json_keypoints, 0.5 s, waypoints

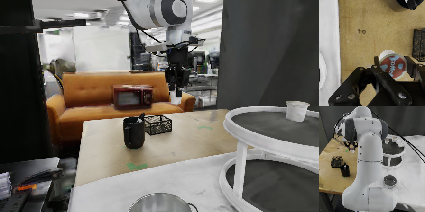R 585 291 204, -4 0 -100, -16 99 1, 50. Camera 320 -398 331, 28 93 -23, 96 -28 0
{"arm": {"points": [590.3, 290.8, 323.5, 591.1, 256.6, 203.3, 579.7, 325.2, 203.8]}}

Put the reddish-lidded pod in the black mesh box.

{"arm": {"points": [560.6, 463.8, 249.1, 563.6, 449.1, 129.1, 557.3, 477.6, 129.0]}}
